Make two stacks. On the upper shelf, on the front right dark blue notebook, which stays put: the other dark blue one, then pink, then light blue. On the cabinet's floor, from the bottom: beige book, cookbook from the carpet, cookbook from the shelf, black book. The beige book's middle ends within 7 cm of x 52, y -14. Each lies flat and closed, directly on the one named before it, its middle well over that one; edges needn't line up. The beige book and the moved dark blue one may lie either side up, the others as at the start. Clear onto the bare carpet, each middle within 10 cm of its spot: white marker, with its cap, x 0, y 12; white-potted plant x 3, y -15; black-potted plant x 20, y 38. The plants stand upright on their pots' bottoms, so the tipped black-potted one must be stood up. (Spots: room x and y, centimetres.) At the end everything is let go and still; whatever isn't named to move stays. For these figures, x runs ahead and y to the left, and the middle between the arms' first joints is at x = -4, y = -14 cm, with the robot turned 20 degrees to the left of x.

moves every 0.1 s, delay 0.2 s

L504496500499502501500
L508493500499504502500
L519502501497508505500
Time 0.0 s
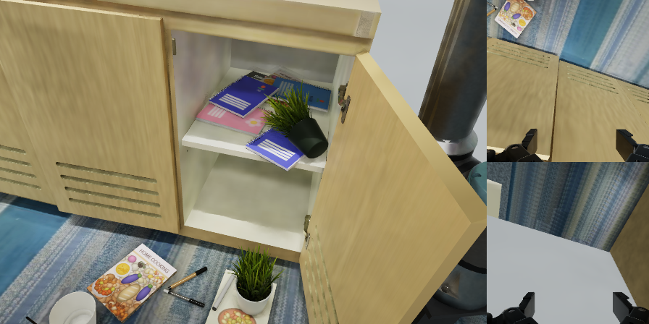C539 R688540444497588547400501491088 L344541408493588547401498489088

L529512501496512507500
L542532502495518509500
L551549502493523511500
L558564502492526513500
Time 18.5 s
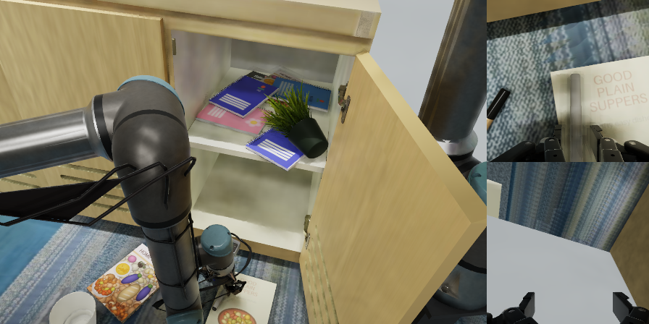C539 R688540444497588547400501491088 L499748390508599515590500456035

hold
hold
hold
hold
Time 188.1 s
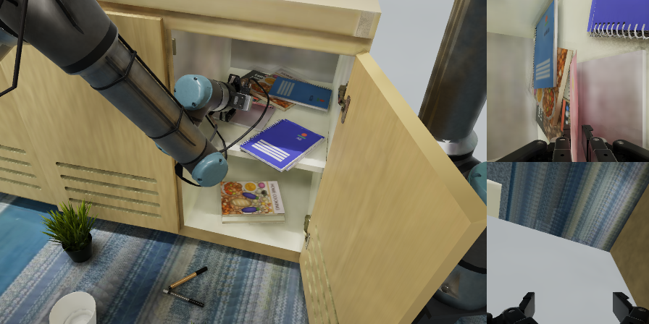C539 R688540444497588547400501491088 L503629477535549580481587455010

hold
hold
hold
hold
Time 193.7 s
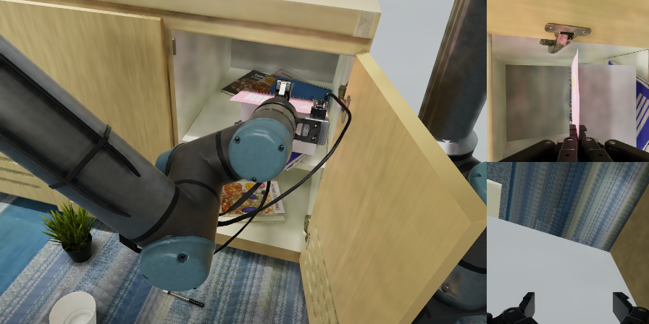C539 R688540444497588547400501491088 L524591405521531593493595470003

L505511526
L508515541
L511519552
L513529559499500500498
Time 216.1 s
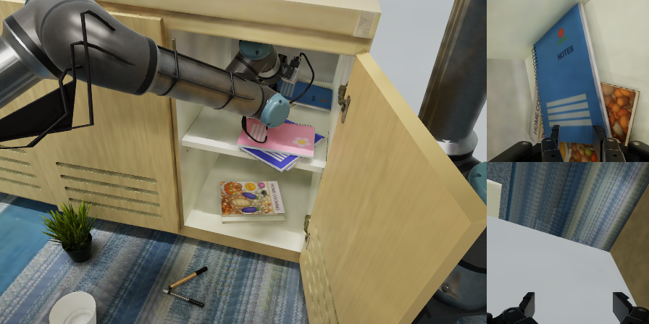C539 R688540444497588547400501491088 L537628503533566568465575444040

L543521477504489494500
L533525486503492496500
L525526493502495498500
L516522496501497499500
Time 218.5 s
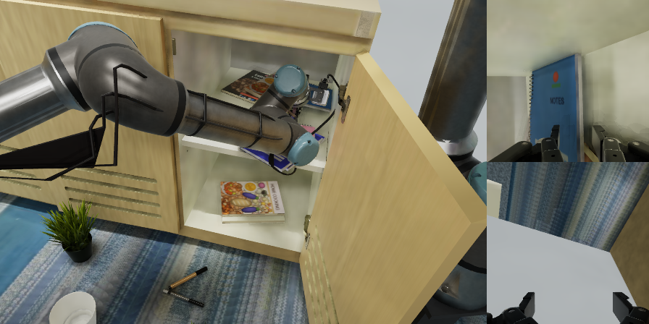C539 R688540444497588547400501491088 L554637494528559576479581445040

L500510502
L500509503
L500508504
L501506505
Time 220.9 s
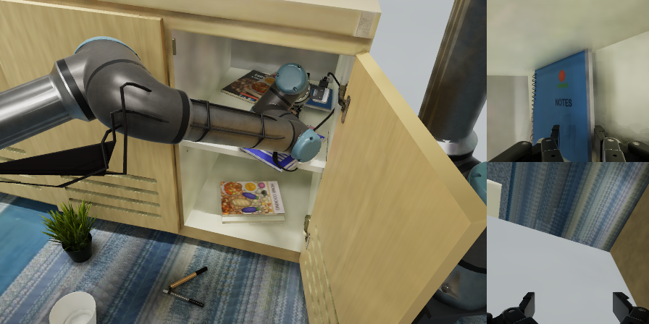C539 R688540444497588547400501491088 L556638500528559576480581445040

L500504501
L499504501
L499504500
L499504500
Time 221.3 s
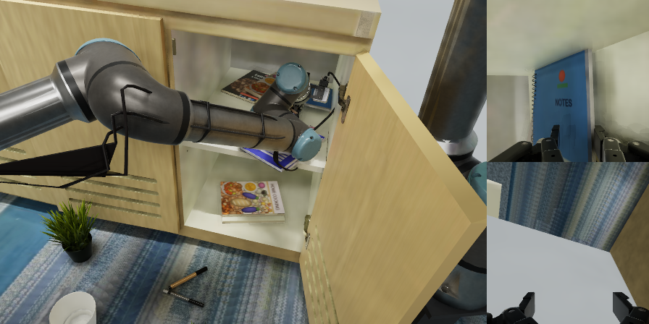C539 R688540444497588547400501491088 L556638500528559576480581445040

L499504500
L499504500
L499504500
L500501500
L500498500
L500496501501500500500
L500494501
L500491501503500499500
L500488502505500498500
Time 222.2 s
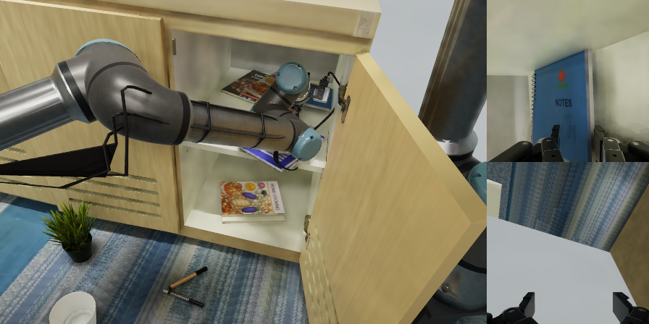C539 R688540444497588547400501491088 L556638501528559576479581445040

L500484502506500498500
L500482502507500497500
L501480502508500497500
L501478502508500497500
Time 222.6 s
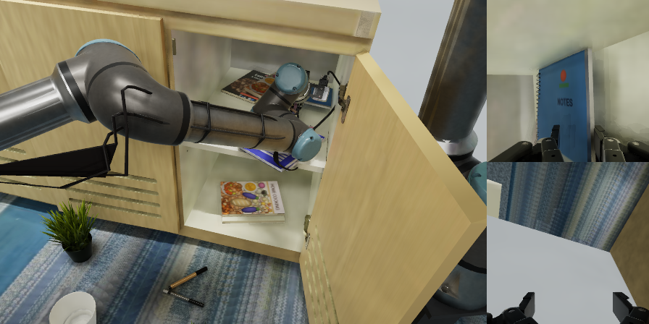C539 R688540444497588547400501491088 L556635501529556578480583448040

L501476503509500497500
L501476503509500497500
L500478503508500497500
L501479504508500497500
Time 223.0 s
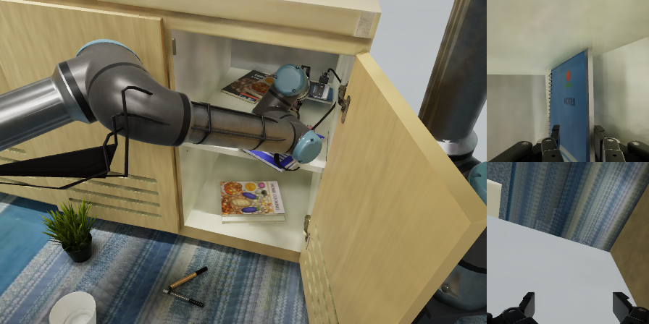C539 R688540444497588547400501491088 L556630502530549582482587454040

L501482504507500497500
L501484503506500497500
L501488502504500498500
L501492501503500498500
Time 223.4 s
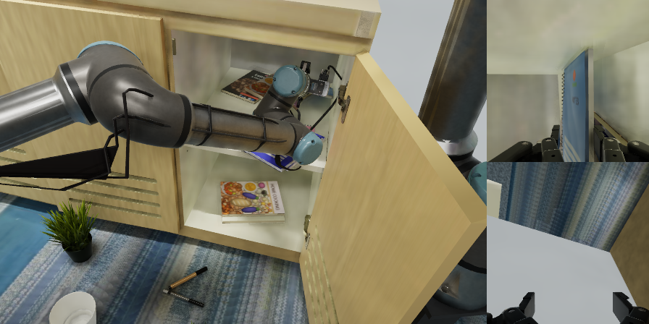C539 R688540444497588547400501491088 L556627503531544584484590459040

L501494500
L501496500
L500497499
L500498499
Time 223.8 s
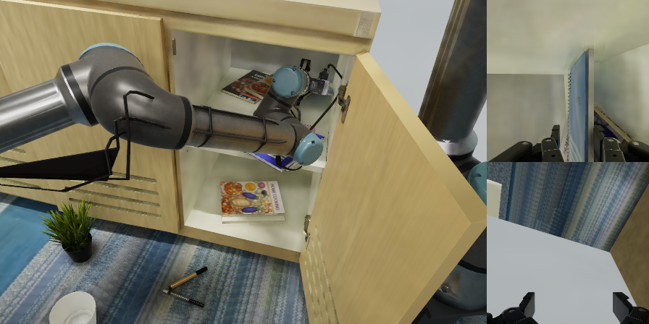C539 R688540444497588547400501491088 L556625504532541585485591461040

hold
hold
hold
hold
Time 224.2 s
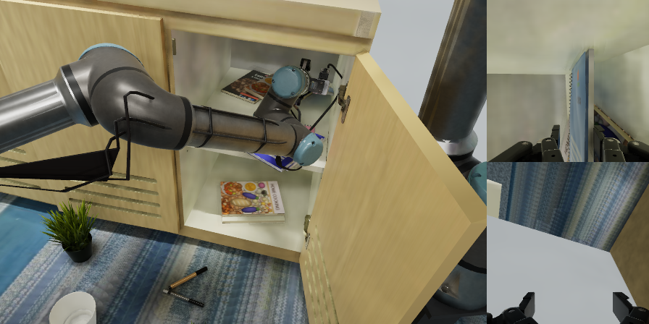C539 R688540444497588547400501491088 L556624504532541585486591462040

L500498500
L500497500
L501498501
L501499501
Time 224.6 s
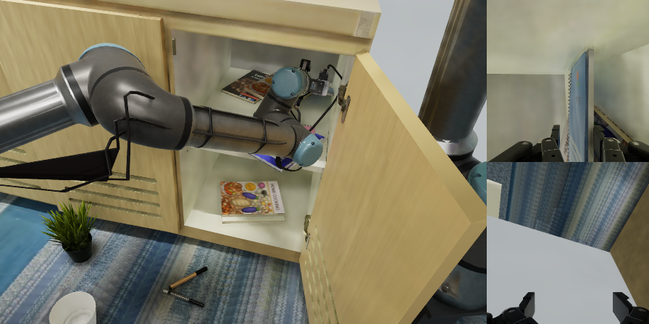C539 R688540444497588547400501491088 L556624503532541586486591462040

L500500501
L500500500
hold
hold
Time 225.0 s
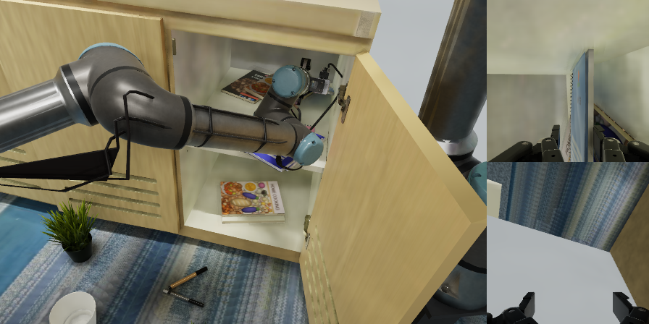C539 R688540444497588547400501491088 L556624503532541586486591462040

hold
L499501501500500500460
L499500501500500500460
L499498502500500500460
L498497502
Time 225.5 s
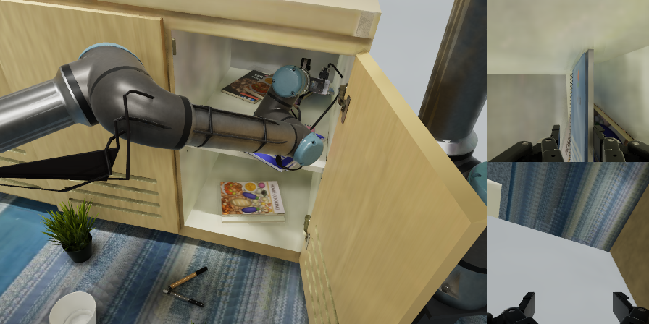C539 R688540444497588547400501491088 L556624503532541586486591462040

L496493500500500500470
L495490497500500500486
L492483492500500500491
L489478488500500500492
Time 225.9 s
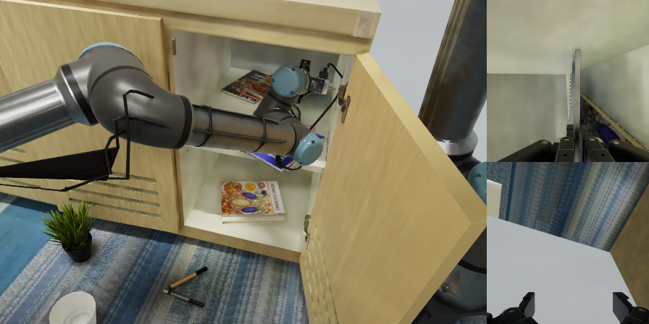C539 R688540444497588547400501491088 L556624504532541585486591462009

L485473479501500500492
L482471471
L479473460502499499492
L477475452
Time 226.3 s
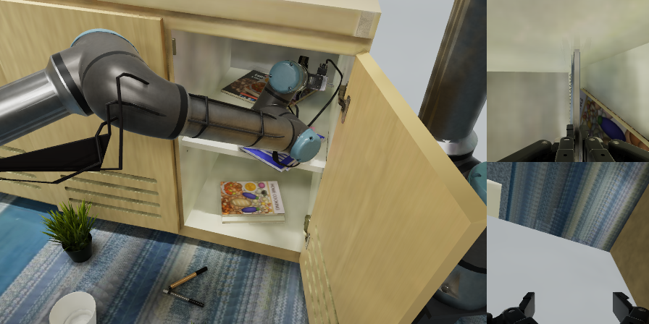C539 R688540444497588547400501491088 L552619500532541585485591462009

L475480441503499498492
L473484432503499498492
L472488425504499498492
L472491421504499498492
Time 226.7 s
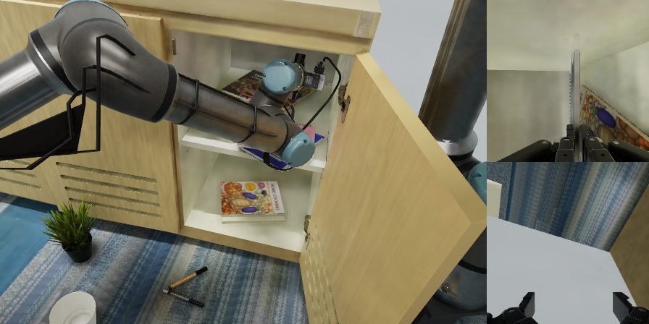C539 R688540444497588547400501491088 L548614490532540586486592463009

L472495419505499497492
L472498418505499497492
L473502417505499497492
L474505417505499497492
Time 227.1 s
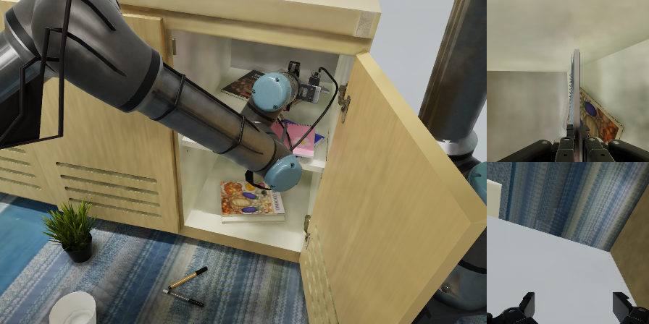C539 R688540444497588547400501491088 L541613471531536588488593466009

L475508419505498497492
L476510421506498496492
L478511426505498496492
L480513431505498497492
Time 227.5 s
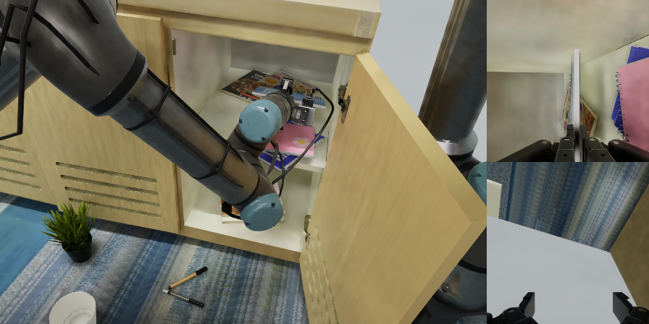C539 R688540444497588547400501491088 L535614452531532589490595470009

L484515440505499497492
L486517448504499498492
L489519459503499498492
L491524467
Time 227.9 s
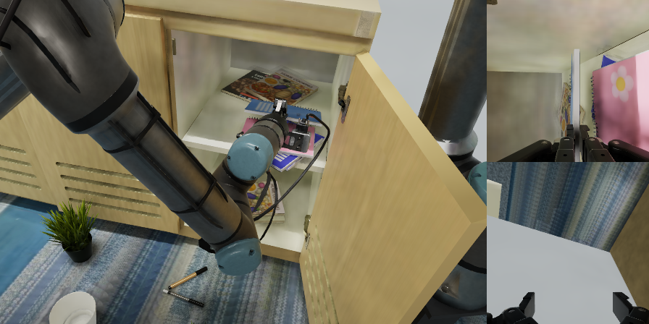C539 R688540444497588547400501491088 L531617435531527591493596474009

L494523477
L496521484
L497515490
L498510495
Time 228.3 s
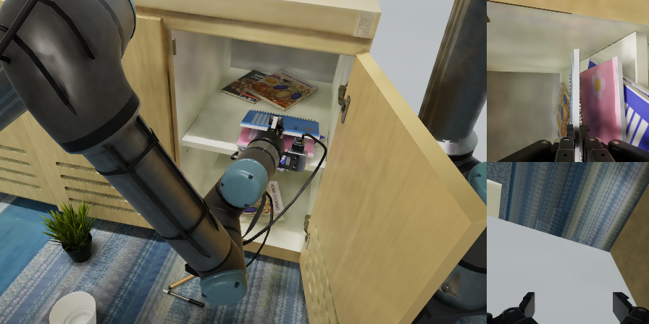C539 R688540444497588547400501491088 L528623426531525592495597475009

L499506497
L499503499
L500502499
hold
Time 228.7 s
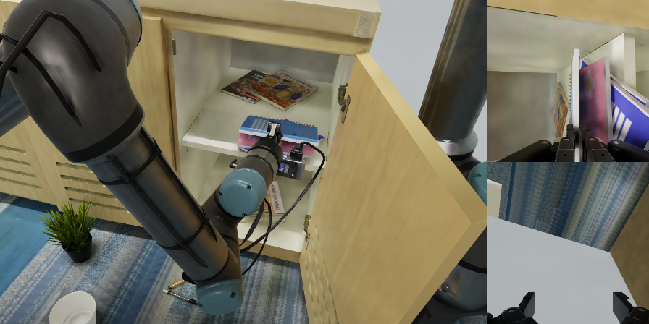C539 R688540444497588547400501491088 L528625424531525592495597476009

hold
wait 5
L500502500499501502521
L501504500498501504521
L501507500494501505521
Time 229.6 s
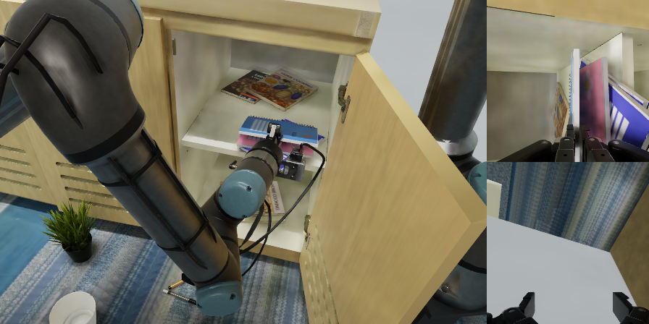C539 R688540444497588547400501491088 L528625424530525592495597476009

L500508501490501506521
L500509501487500506518
L499510501484500506500
L499511501483500506500
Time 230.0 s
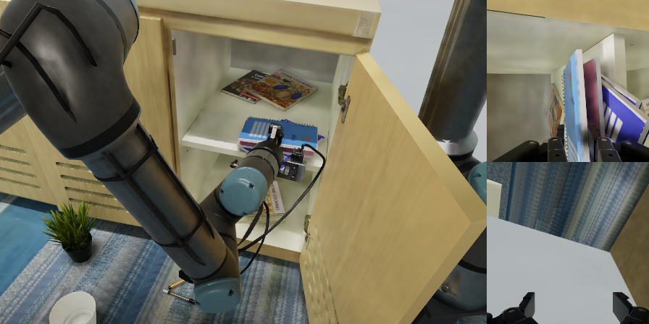C539 R688540444497588547400501491088 L528628424530531590490595470030

L499512501482500506500
L498512500482499506500
L498511498482499505500
L497508495486499504500
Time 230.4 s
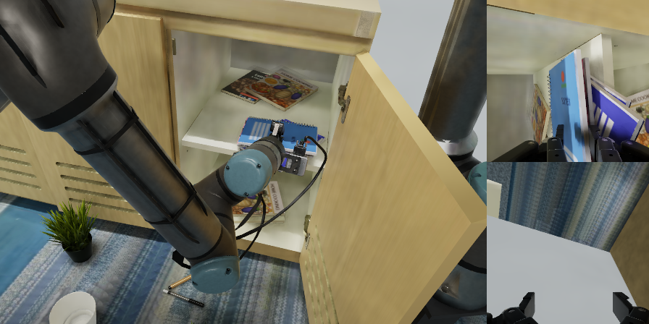C539 R688540444497588547400501491088 L528631424528545585485589457031

L497505493490499503500
L496502491493500502500
L497500491496500501500
L497498492
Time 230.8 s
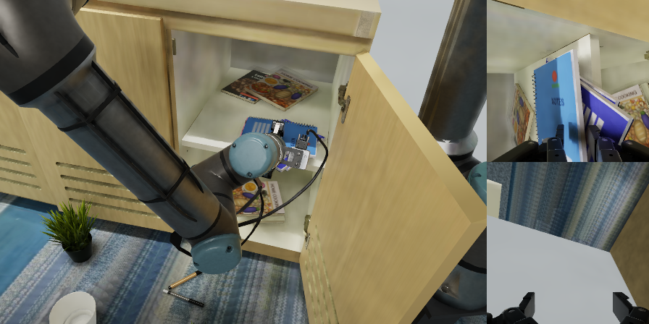C539 R688540444497588547400501491088 L528633423526555579482583447031

L498497492
L498496493
L498495493
L498495494
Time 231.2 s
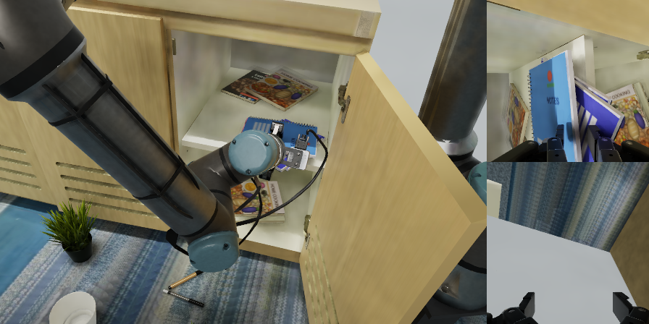C539 R688540444497588547400501491088 L527633421526557578482582446031

L499495495
L499495496
L498492493
L497490491
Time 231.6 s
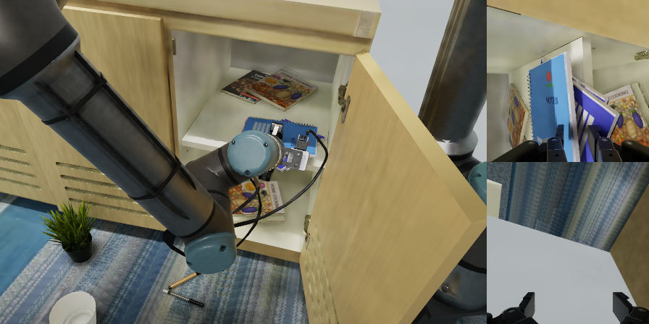C539 R688540444497588547400501491088 L527633420526557578482582446031

L498491492
L498492494
L499494496
L499496498
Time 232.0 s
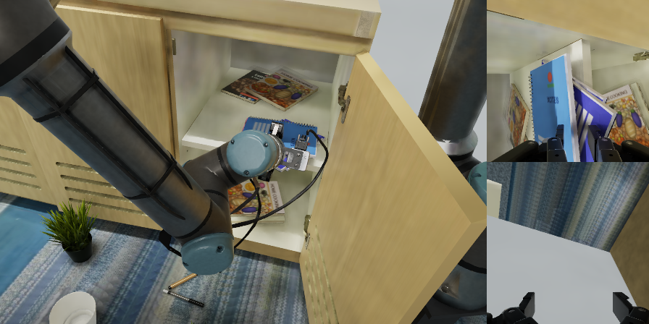C539 R688540444497588547400501491088 L527631418526557578482582446031

L499497499
L500498500
L500498500
hold
hold
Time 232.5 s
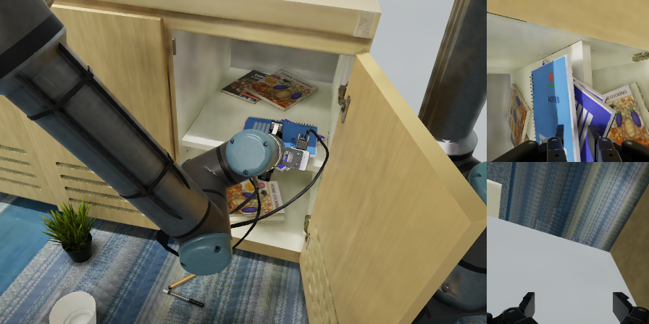C539 R688540444497588547400501491088 L526630417526557578482582446031

hold
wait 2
L499490500500500500510
L498480500500500500510
L501472513502500500510
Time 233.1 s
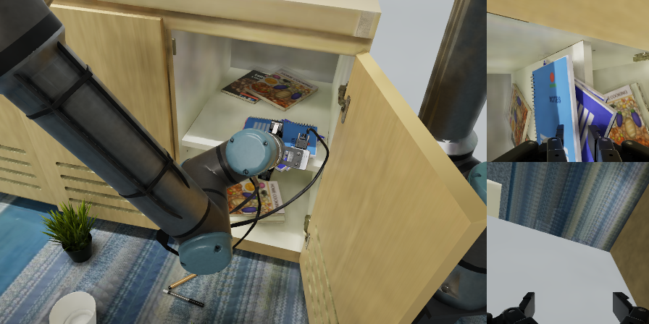C539 R688540444497588547400501491088 L526630417526557578482582446031

L503467526503499500510
L508468550504499500505
L513469570505499499500
L517474586506498499500
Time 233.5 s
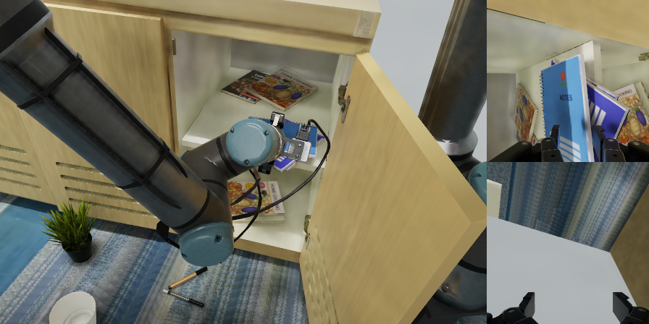C539 R688540444497588547400501491088 L527624420526556579482583447041

L519480595508498499500
L521486601510496498500
L522490604511495498500
L522496605513494497500
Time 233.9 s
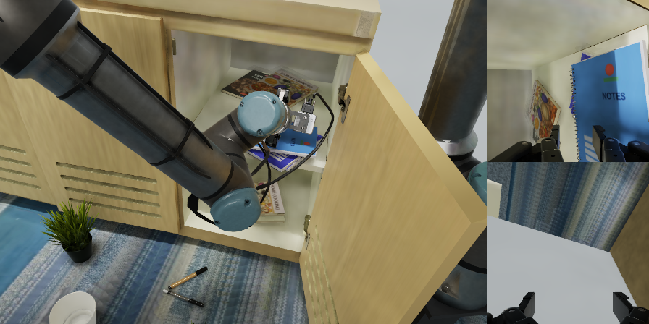C539 R688540444497588547400501491088 L530617438525552582483585451041

L522501606515493497500
L515507602512495498500
L508513598509498498500
L493519584501505500500
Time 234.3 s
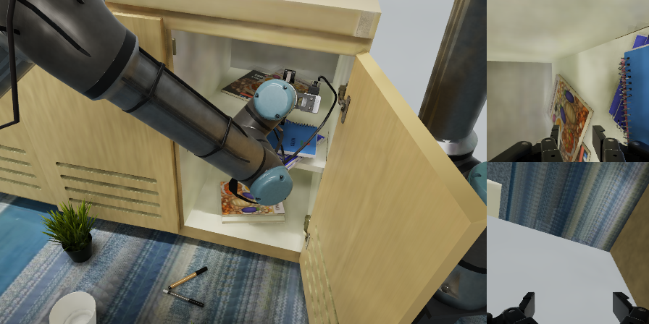C539 R688540444497588547400501491088 L536615463522543588487590459041

L480523571493511502500
L465528554484518505500
L454531541476523507500
L453533534474525509500
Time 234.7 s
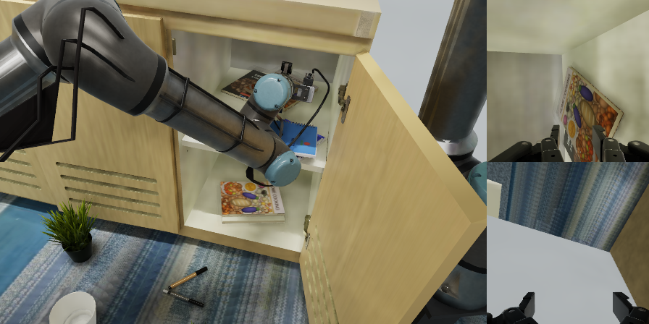C539 R688540444497588547400501491088 L536619484524541588487591462041

L456533531473525510500
L471532529479519509500
L485530529484514507500
L494520522491509504500
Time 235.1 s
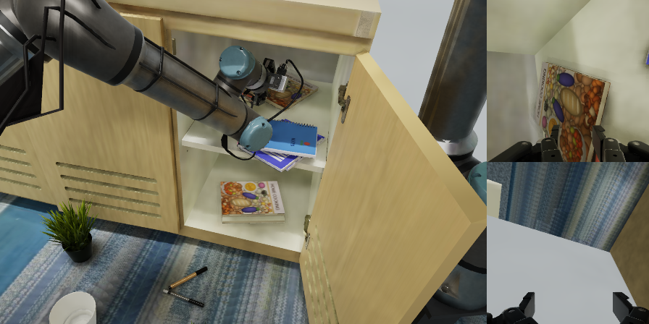C539 R688540444497588547400501491088 L525628495537562569469579447041

L499515515495505502500
L500511509497503501500
L500507505
L500505503
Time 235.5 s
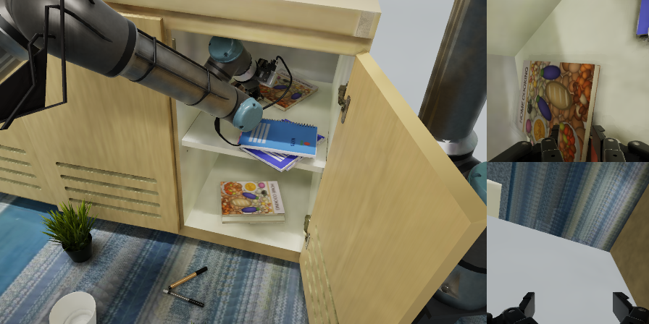C539 R688540444497588547400501491088 L523632500540568562463574443041

L500504501
L500503501
hold
hold
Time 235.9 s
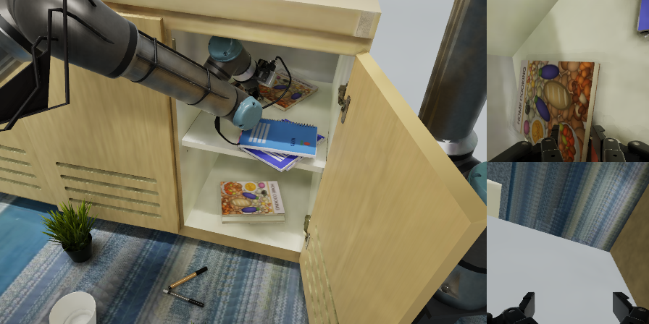C539 R688540444497588547400501491088 L523633500540568561462573443041

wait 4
L500501500
L501503501
L502504501
L502505501
L503504502
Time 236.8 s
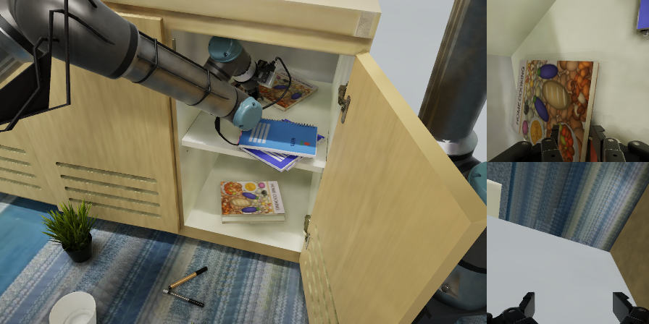C539 R688540444497588547400501491088 L523634500540568561462573443041

L503504501
L503504501
L502505501
L502504501
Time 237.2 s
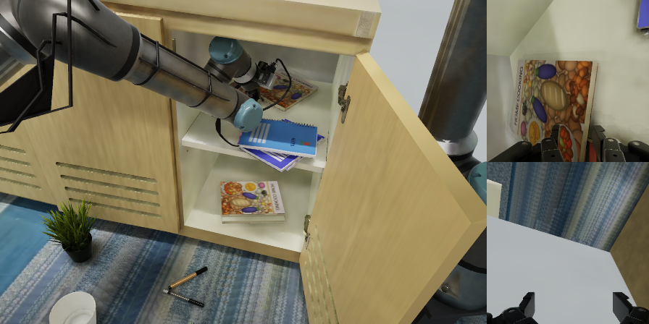C539 R688540444497588547400501491088 L524635501540568561462573443041

L502504501
L502503501
L502503501
L501504501
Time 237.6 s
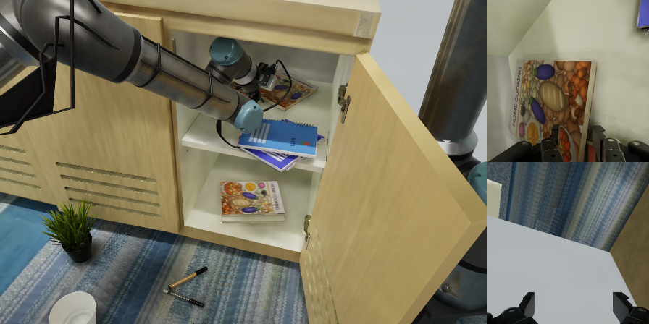C539 R688540444497588547400501491088 L524636501540568561462573443041

L501503501
L501503500
L501503500
L501504500
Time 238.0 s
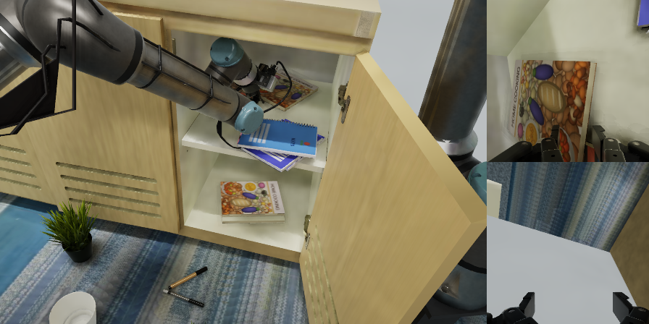C539 R688540444497588547400501491088 L524637501540568561462573443041

L501503500
L501503500
L501503500
L501503500
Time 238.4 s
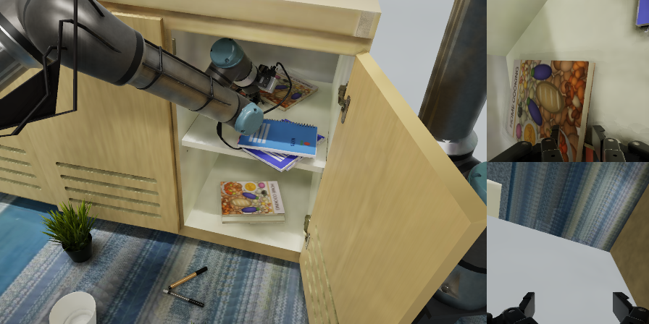C539 R688540444497588547400501491088 L524638501540568561462573443041

L501502500
hold
hold
hold
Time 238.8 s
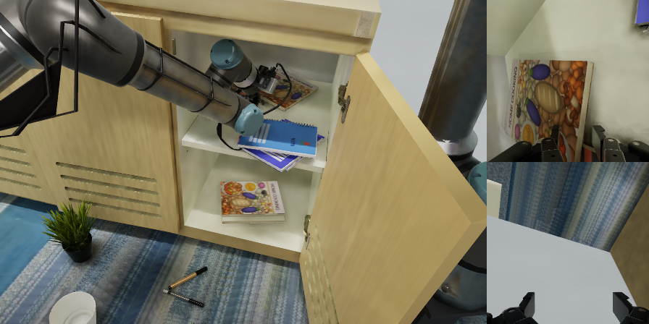C539 R688540444497588547400501491088 L525638501540568561462573443041

L501500500
L502500500
L502500501
L503500501
L503500502
L502500502
L502500503
L502500503
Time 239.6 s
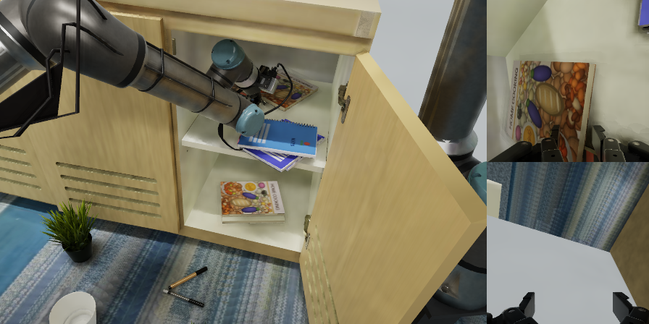C539 R688540444497588547400501491088 L525638502540568561462573443041

L502500503
L502500503
L502500503
L502500504
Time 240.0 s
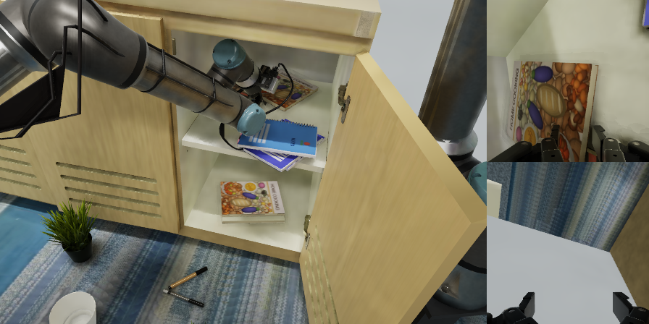C539 R688540444497588547400501491088 L526638502540568561463573443041

L502500504
L501500504
L501500504
L501500504
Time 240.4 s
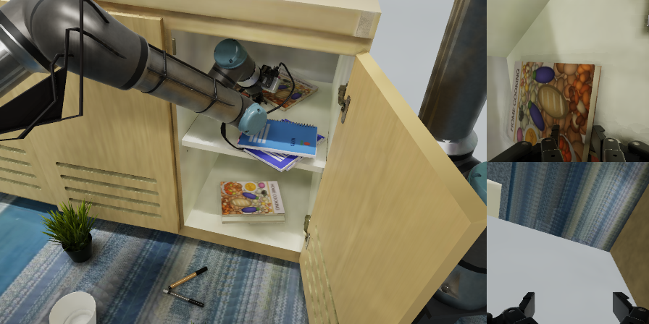C539 R688540444497588547400501491088 L527638503540568561463573443041

L501500504
L501500504
L501500504
L501500504
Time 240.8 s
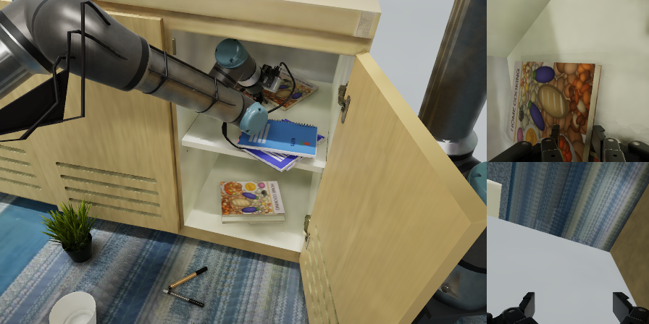C539 R688540444497588547400501491088 L528638504541568561463573443041

L502500504
L502499504
L502499505
L503498506
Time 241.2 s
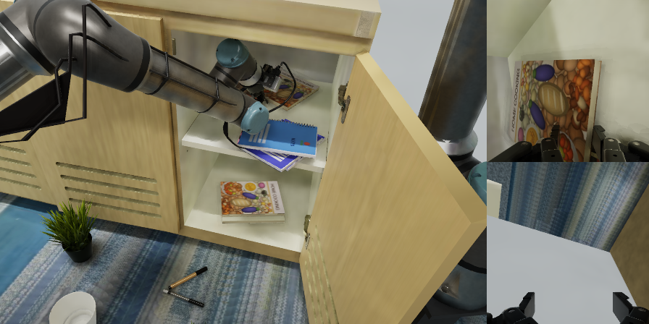C539 R688540444497588547400501491088 L528638504541568561463573443041

L503497506501500500500
L503495506502500499500
L502493506505499497500
L502491505508499495500
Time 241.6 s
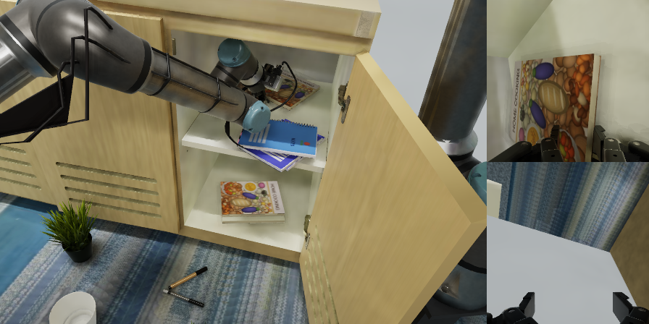C539 R688540444497588547400501491088 L529638505541568561462573443041

L502489505511498493500
L502488503512497493500
L501488503512497493500
L501486503512496493500
